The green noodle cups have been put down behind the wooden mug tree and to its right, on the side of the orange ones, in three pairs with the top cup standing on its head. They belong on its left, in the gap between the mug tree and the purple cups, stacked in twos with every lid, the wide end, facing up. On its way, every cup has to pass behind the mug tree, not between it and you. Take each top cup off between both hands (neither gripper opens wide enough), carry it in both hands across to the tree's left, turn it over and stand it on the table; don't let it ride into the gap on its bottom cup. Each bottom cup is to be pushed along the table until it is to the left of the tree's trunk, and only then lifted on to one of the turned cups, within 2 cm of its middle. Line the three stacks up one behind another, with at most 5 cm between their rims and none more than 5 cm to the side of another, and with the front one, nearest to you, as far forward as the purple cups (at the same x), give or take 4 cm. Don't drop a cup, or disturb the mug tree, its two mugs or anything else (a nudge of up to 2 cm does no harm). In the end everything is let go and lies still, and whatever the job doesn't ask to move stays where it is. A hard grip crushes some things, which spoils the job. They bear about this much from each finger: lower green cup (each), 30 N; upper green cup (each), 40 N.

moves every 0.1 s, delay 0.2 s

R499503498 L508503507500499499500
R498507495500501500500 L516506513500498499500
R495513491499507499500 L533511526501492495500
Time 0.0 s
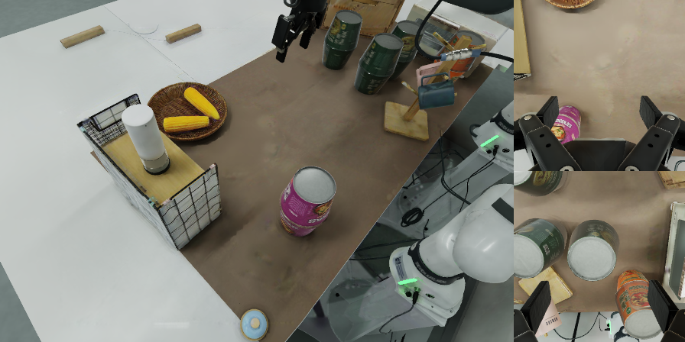C557 R655597527498600496574504567088e749557461 L528601400491600500568506573088e624557323

R493520486498512499500 L547515536502485491500
R491525483496520499500 L559518545503476485500
R491527481495526499500 L564520548503470480500
R491527480494531499500 L563520549503466477500
R491526480494533499500 L560520548503464475500
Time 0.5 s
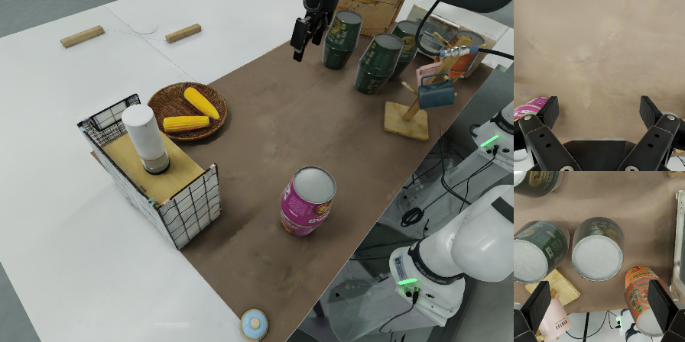C557 R653603524500600494583503556088e749557461 L544607412503600502553497585088e624557325

R491526480494534499500 L558518548503463475500
R491525480494534499500 L558517548502463475500
R492525480494534499500 L560516547502463475500
R493525480494535499500 L560516548503462476500
R493524479493535499500 L560517548503462476500
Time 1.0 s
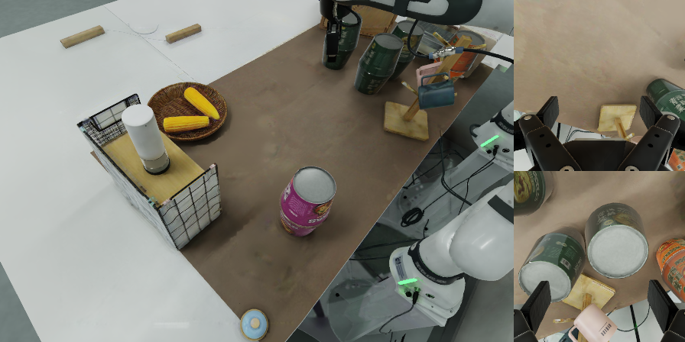C557 R650611518500599486598503518088e748557461 L566615429531594513508484598088e623558329

R494524479493535499500 L560517546503462476500
R495523478494535499500 L561516544503462476500
R496522478494535498500 L562515542503461477500
R497522477494535498500 L562514540503461477500
R498522477494535499500 L563514539503461477500
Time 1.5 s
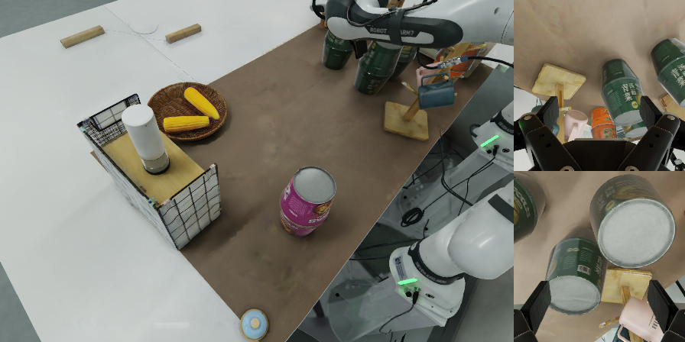C557 R646620513496598479597499477088e749556460 L587622450548581534459486590088e626558329

R498522477494535499500 L564515539503461477500
R498523476494535499500 L564517539502462477500
R499522476496530499500 L559516535502468481500
R499521477497524499500 L554515532501474484500
R501516480498516500500 L540510524500482490500
